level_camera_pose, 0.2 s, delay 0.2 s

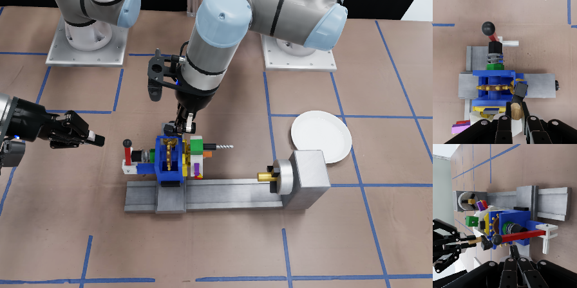R -223 585 331, 82 58 4, -58 82 -3, 0. L -51 587 376, -26 96 -2, -4 1 100, 15. Camera 792, 5 87 49, 100 -5 0
R444646333582558504442582497000 L487647344474596498496501600015

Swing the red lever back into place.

L485647339474597498495500600000
